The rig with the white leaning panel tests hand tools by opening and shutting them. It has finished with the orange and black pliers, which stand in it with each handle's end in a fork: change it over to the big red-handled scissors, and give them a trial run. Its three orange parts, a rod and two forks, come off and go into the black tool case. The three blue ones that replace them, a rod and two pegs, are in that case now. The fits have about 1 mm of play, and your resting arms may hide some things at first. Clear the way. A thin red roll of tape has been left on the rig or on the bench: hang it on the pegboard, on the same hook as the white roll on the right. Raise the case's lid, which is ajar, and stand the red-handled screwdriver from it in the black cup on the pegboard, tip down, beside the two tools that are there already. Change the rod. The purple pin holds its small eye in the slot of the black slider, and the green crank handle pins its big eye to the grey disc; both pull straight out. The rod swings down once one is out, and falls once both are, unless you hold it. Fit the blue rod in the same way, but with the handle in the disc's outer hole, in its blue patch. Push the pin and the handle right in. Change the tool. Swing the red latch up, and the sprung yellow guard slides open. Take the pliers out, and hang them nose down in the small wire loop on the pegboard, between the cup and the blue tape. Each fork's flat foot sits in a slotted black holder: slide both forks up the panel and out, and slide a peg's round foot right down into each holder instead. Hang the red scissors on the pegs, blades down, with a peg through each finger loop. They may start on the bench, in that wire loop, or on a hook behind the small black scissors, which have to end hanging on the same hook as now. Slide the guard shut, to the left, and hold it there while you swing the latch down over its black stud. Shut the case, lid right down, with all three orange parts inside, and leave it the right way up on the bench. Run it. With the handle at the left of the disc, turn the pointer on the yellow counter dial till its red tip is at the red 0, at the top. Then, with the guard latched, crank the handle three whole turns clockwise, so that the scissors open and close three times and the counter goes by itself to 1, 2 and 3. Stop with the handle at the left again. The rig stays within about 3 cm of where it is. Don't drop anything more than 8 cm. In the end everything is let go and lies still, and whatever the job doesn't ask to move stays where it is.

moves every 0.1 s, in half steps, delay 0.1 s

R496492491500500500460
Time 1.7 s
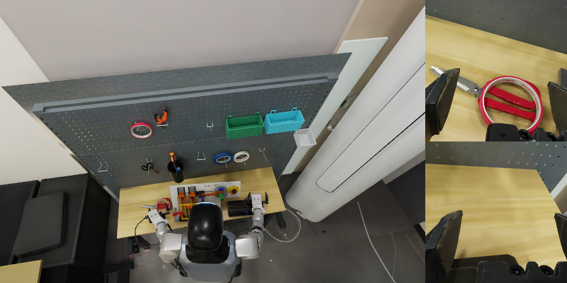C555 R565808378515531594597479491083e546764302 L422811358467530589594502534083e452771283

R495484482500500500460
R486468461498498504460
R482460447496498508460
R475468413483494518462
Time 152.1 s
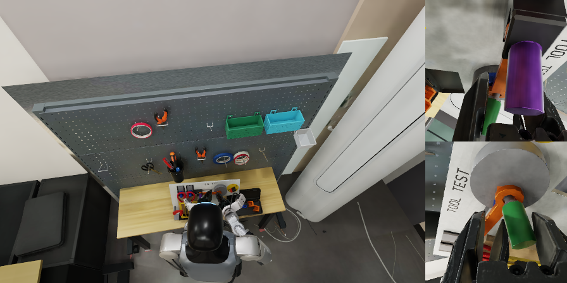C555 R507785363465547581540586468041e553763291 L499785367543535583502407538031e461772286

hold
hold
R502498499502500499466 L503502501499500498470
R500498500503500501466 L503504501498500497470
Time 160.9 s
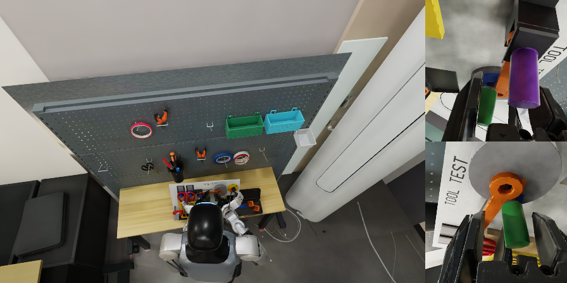C555 R503786364458548577540586468042e549765290 L495784365542533585496407538040e459772284

R494502499496508505500 L483494475493538543500
R484504498490518514500 L482496481493538541500e455498523
R477506498487526521500 L480494485493528529500e469496518
R469506497485528524500 L474494491494516513500
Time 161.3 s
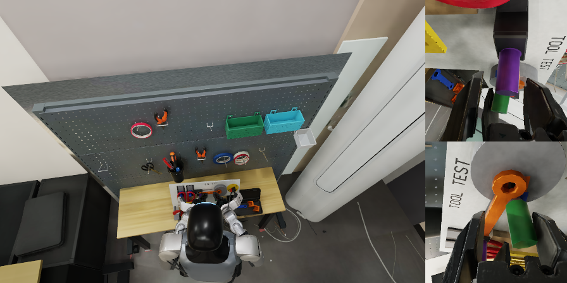C555 R502786364461547579532587463042e545767289 L491784361547547575526412539040e451771286

R478506496490518514500e462506494 L482492495498508504500e483496504
R488504496493506504500e489502502 L495492496e496498498
R481504496491508508500 L489492498
R481502496494508509500e486502504 L491494497e495498496
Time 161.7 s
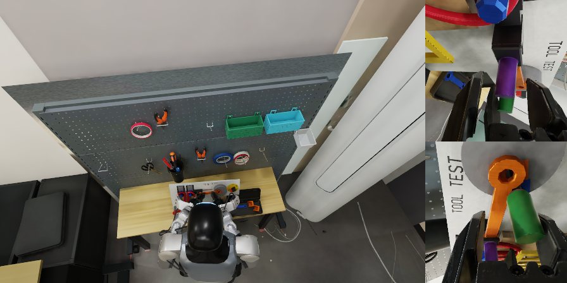C555 R499786364466549580520587456042e538768288 L488784361548550572532414539040e448771287

R484502494496506508500e494500506 L495494496e498498497
R493502493e514498510 L503494498e501500497
R491502494e514498510 L505496497e499500498
R479498497497502507500 L498496497
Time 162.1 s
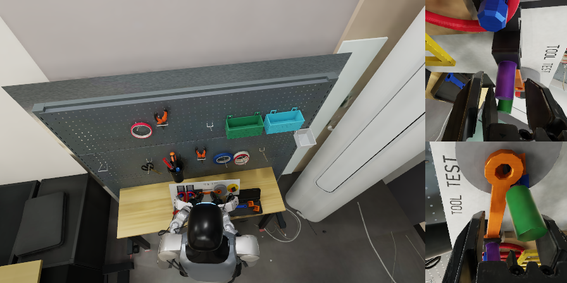C555 R498786364468549581516587453042e538768289 L487784361548550572532414539040e448770286

R479498497497502507500e488502508 L498496497e499500498
R483500497e495500511 L499496498e501500497
R491502494e508498512 L503496498e503500498
R492502496e512498514 L504498495e501500497
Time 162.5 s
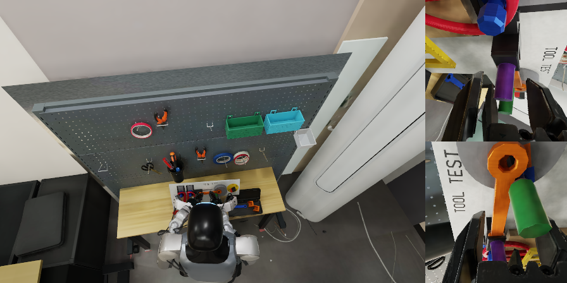C555 R496786365468549581513587453042e538768291 L486783361548550572532414539040e448770286

R481500496494504506500 L498496497
R476498504496506508500 L498496497
R478498510494506506500 L499496496
R487498513 L502496496
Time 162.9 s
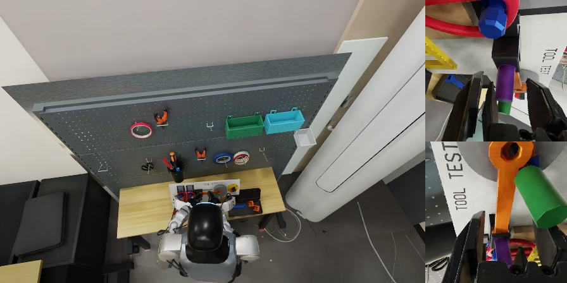C555 R494785365468549581508587451042e537768293 L485783361548550572532414539040e448770286

R492498513 L504496495e516504494
R496500508 L504496495e516504494
R497502502 L502498496
R496502498
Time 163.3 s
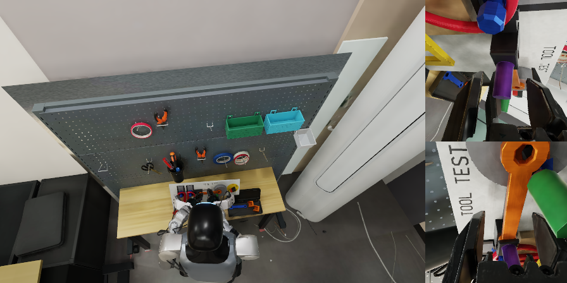C555 R493785368469550581508586450042e535768295 L486783361549550572530413539040e449771286

R493500497
R493500497
R493500497
R493500497
R493500497
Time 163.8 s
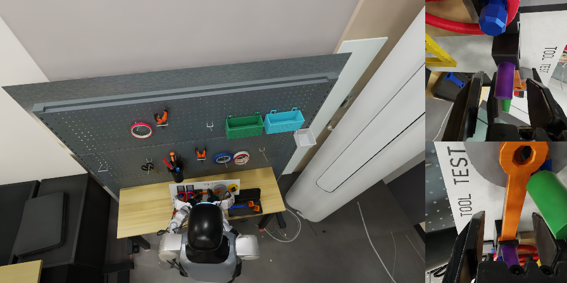C555 R493785368469550581508586450042e535768295 L486783361549550571531413539040e449771286

R496500498
hold
hold
R498502497497498499460 L502498499502502499466
R497502495494498499460 L501498497503502498466
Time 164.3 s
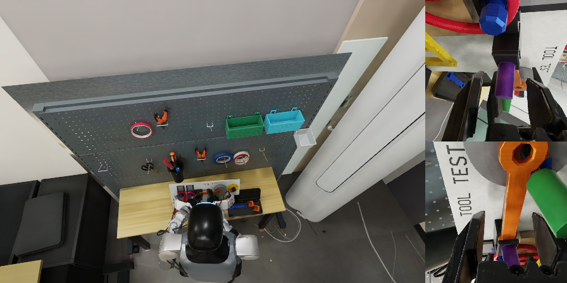C555 R493785367469550581508586449035e535768295 L486783361549550571531413539034e449771285

R497502495497500499472 L501500497502502499479
R498500497498500501486 L500498500502500499491
R499500498500500500487 L500500500500500500491
R499500498500498500487 L500500500500500500491e518504498
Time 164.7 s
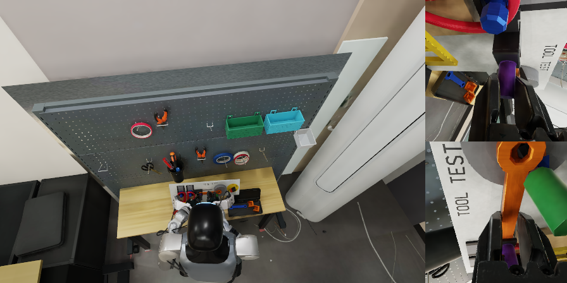C555 R493785367469552580508585448014e535768295 L486783360550549572531413538016e449771285

Le521504498
Re491502489
Re489502491 L501498494
L501496487
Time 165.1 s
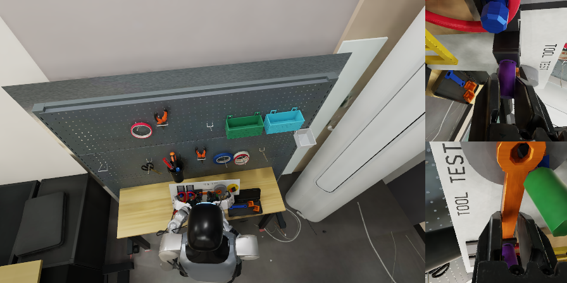C555 R493785367469552580508585448014e534768295 L485783360550549571531413538016e451771284

L503492479
L505490475
L506490477e517498479
L505492482e519498482
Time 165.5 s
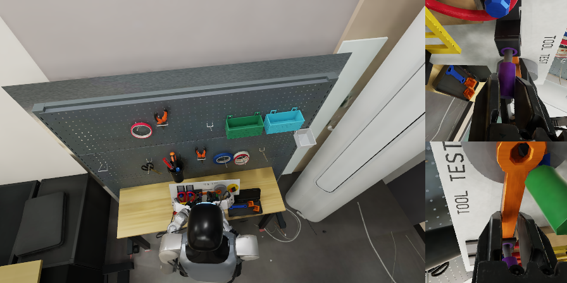C555 R493785367469552580509585448014e534768294 L485782357550549572530413538016e452771281

L502496489
L501498494
hold
hold
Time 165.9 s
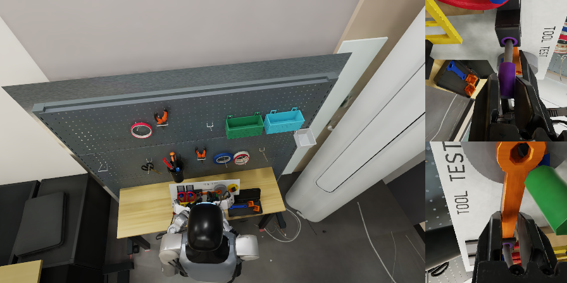C555 R493785367469552580509585448014e534768294 L486781355550549572531413538016e454770279

hold
R502490503
R504482507
R514468510
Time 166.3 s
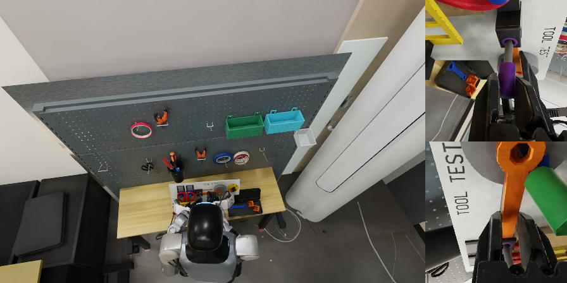C555 R493785367469553579509584447014e534768294 L486781355550549572531413538016e454770279

R520454515
R532442498508488490490
R540440478510476479490
R545454448520454458490
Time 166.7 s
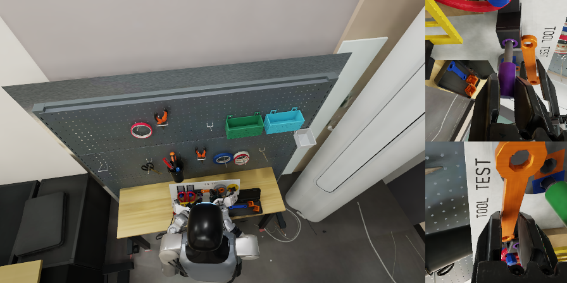C555 R498779367468554578514584448014e539767296 L486781355550549572531413538016e454770279

R544472432524438443490e613464475
R543500435529428435490e619444473
R534512446530424434490
R537536466530424434490
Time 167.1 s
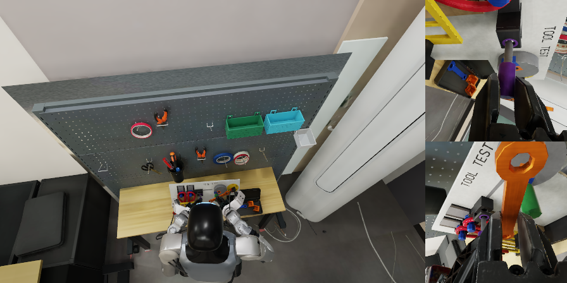C555 R506777356460557572559576473014e557760293 L486781355550549572531413538016e454770279

R537550475528424433490
R545568489523426429490
R549578494519426427490
R559582502512426425490
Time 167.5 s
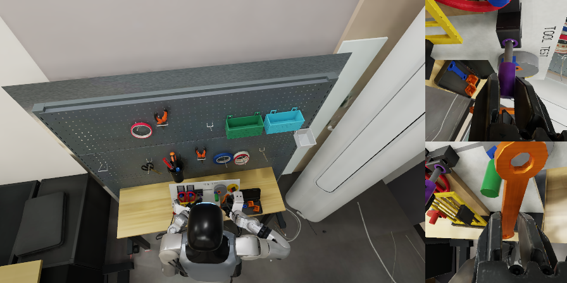C555 R512786351453565560587546519014e569748296 L486781355550549572531413538016e454770279

R565584504508426422490
R573580509501428420490
R576578509497428420490
R583570512491428419490
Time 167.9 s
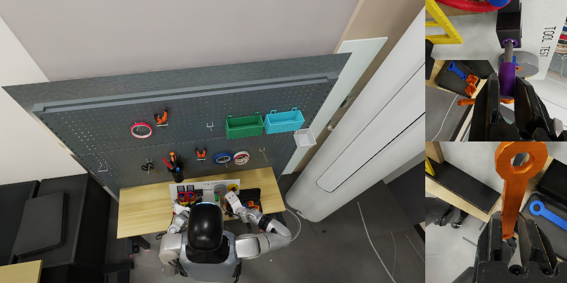C555 R520799351461582543578505562014e570743306 L486781355550549572531413538016e454770279

R584566511488430421490
R584560511486432422490
R584556514486432425490
R576546516488440431490
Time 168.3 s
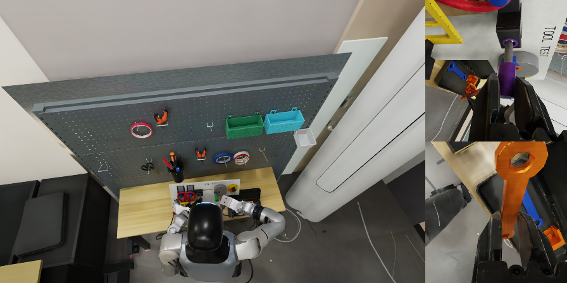C555 R530810352485596524539483591014e564740318 L486781355550549572531413538016e454770279

R572540517489448437490
R559530516494460448490
R551524519497468456490
R539514522499480469490
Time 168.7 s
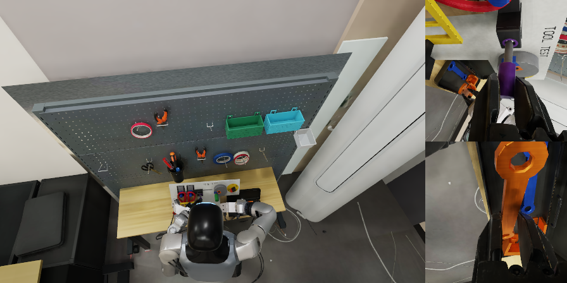C555 R539817352512598516500484599014e556740326 L486781355550549572531413538016e454770279

R530506523502488477490
R522498522503496486490
R514492522504500492490
R512490521505504497490
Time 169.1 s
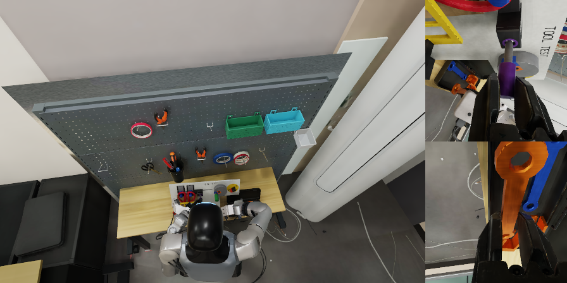C555 R541820352521596516488486598014e553741328 L486781355550549572531413538016e454770279

R510488522506504498490
R509488521504504499490
R509490521504504499490
R510490522504506499490
R510488522506506498490
R509488521506506498490
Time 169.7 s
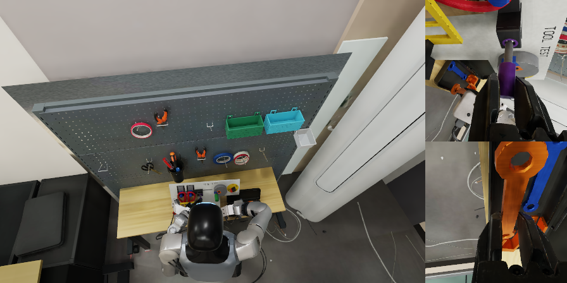C555 R542820352521596516487487598014e552741328 L486781355550549572531413538016e454770279

R509488521506504498490
R508490519504504499490
R506490520504504499490
R506490520504504499490
R506488520504504499490
R506488520506504501490
R509490521506506501490
R509494521508506497490
R509500521508506494490
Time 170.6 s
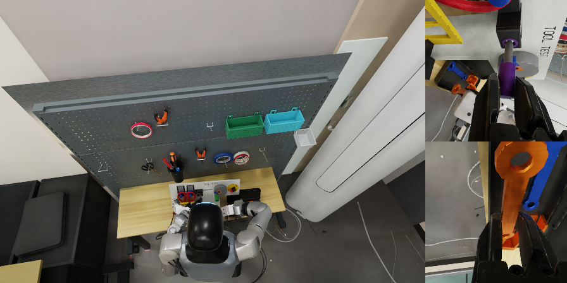C555 R542820352522596516487487598014e552741328 L486781355550549572531413538016e454770279

R511504524511508491490
R511504524512508489490
R515506526513510487490
R516506528513510487490
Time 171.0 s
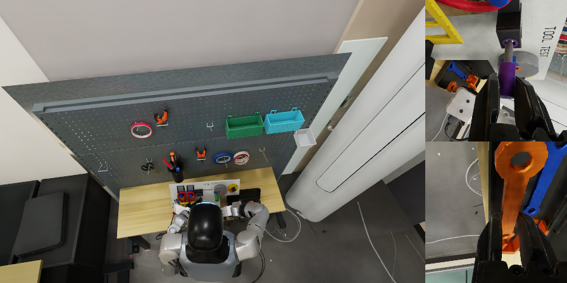C555 R541823353526595518488485598014e550744328 L486781355550549572531413538016e454770279

R515508526512508489490
R518508524511508491490
R516512520508506494490
R513514520505504497490
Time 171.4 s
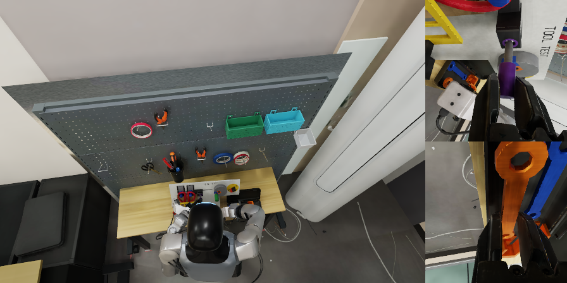C555 R542826353531593521489482598014e546748327 L486781355550549572531413538016e454770279

R512512518506504498490
R511510517506504498490
R513504515503504498490
R512498514
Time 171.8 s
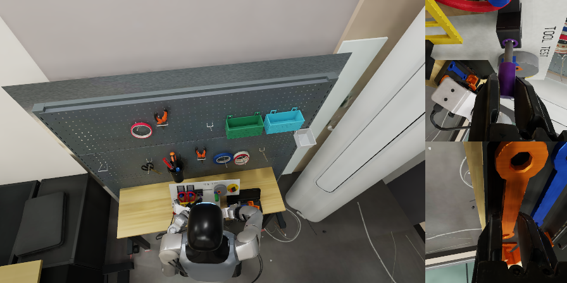C555 R542829354531592522488480597014e544750326 L486781355550549572531413538016e454770279

R512496514
R513494513
R512494511503504498490
R512494511503504498490
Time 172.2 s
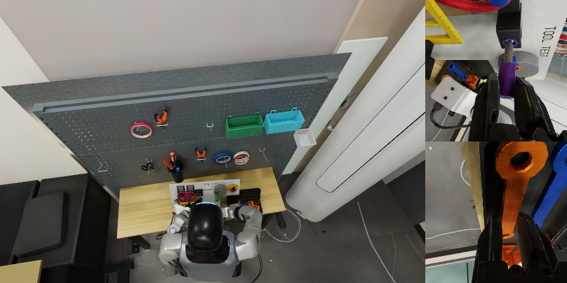C555 R542830354532592521489481598014e543750326 L486781355550549572531413538016e454770279

R513494513503504498490
R516494513503504498490
R513494513504504499490
R512494511504504499490
R516494513503506498490
R516494513503506498490
R515494512503506498490
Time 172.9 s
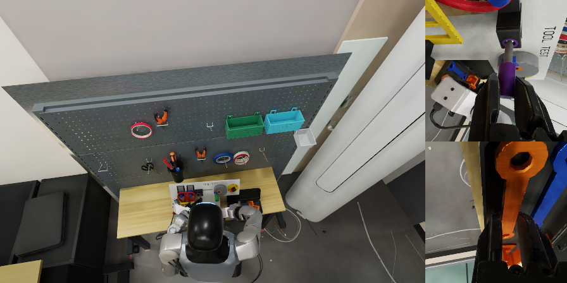C555 R542830354532592522488481597014e543750326 L486781355550549572531413538016e454770279

R512494511
R511496509502504499514
R508496509
R507496507
R507498500500504500492
R508490502500504500492
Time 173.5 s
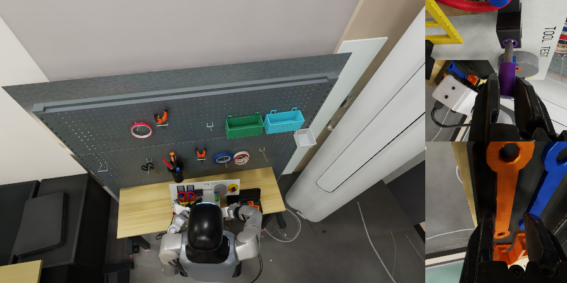C555 R542829355532592524488479597024e543750326 L486781355550549572531413538016e454770279

R508482504500504500495
R503470512502504503500
R504462521503506505500
R499470534509506513500
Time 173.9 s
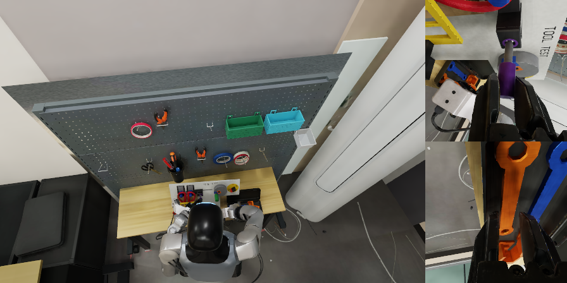C555 R541827354530593523487480597018e545749326 L486781355550549572531413538016e454770279

R488480544513506523500
R485488546515506526500
R488488544514506524500
R495490535509506518500
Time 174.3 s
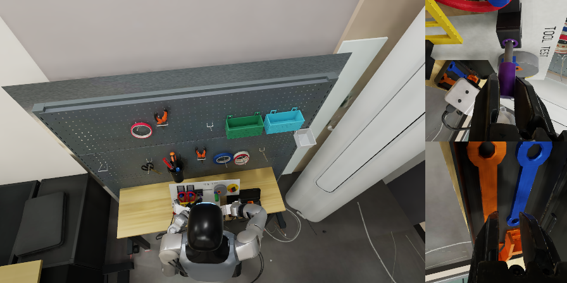C555 R539825358520594527490475596018e548746327 L486781355550549572531413538016e454770279

R502488532508506512500
R508488526506506506500
R510490522507506503500
R512490521506506501500
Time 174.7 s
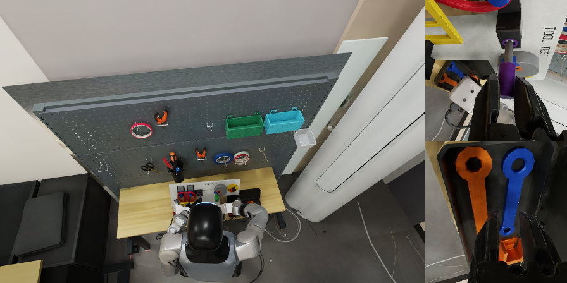C555 R537825360513595529491472596018e549746326 L486781355550549572531413538016e454770279

R512490521504506499500
R512488521504508499500
R512488518504508499500
R509488518504506499500
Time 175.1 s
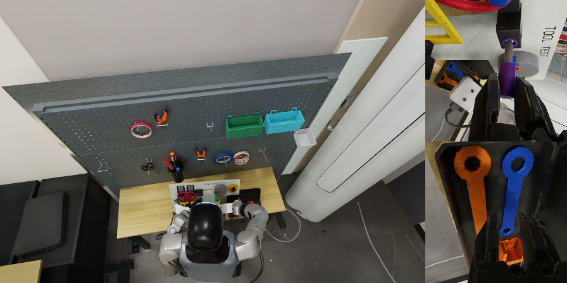C555 R537825360513595529491472596018e550746326 L486781355550549572531413538016e454770279

R511488519504506499500
R511488519506506501500
R511488519506506501500
R511488519506506501500
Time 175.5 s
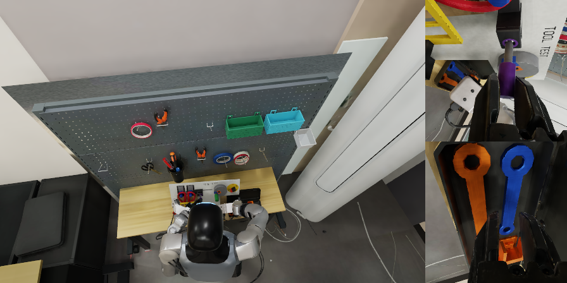C555 R537825360513595529491472596018e550746326 L486781355550549572531413538016e454770279

R511490519504506499500
R511490519503506501500
R512494521503508501504
R512496521503508501500
R513498523504510499500
